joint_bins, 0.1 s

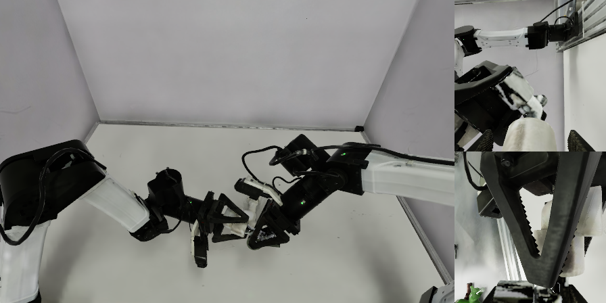R joints 50 89 66 -42 -38 -6, 144 -63 177, -26 65 -71, 83 -23 -51, 56. L joints -51 117 47 72 58 92, 173 -34 165, -31 -95 0, 7 -2 -100, 64. Camera -165 -2 682, 75 1 -66, 3 -100 2

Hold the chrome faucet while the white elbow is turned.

128 128 127 129 128 128 42 132 126 124 129 132 128 174
